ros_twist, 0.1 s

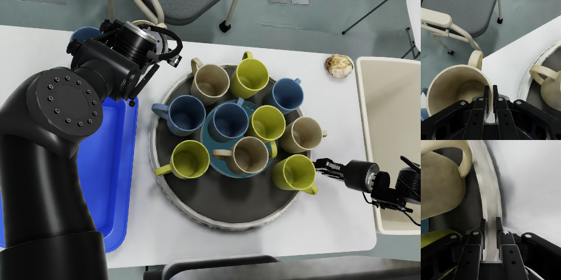R 278 -295 34, 27 42 -86, -24 -84 -49, 15. L 533 146 135, 44 -22 -87, -48 -88 -1, 8. Camera 149 207 874, 21 -24 -95, 0 -97 24

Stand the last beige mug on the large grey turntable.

right_twist: {linear: {x: -0.126, y: 0.054, z: 0.006}, angular: {x: 0.02, y: 0.06, z: -0.58}}
right_gripper: {position: 0.014}
left_twist: {linear: {x: -0.194, y: 0.083, z: -0.021}, angular: {x: -0.07, y: 0.08, z: -1.12}}
left_gripper: {position: 0.000}
